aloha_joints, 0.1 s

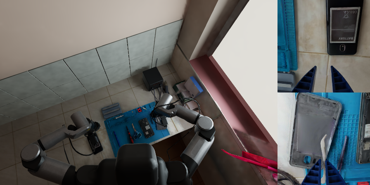R joints -76 -62 74 -98 95 -73 -55, 389 -190 42, -2 3 -100, -32 95 4, 7. L joints -64 90 -67 -125 -94 -72 12, 293 281 80, 0 0 -100, -42 91 0, 25. Camera 75 -42 1254, 39 -1 -92, -5 -100 -1
[-1.124, 1.562, -1.172, -2.185, -1.638, -1.264, 0.206, 0.25, -1.320, -1.079, 1.287, -1.706, 1.652, -1.282, -0.953, 0.06]

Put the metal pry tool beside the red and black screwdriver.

[-1.124, 1.562, -1.172, -2.185, -1.638, -1.264, 0.206, 0.25, -1.399, -0.894, 1.331, -1.731, 1.690, -1.300, -0.744, 0.00]
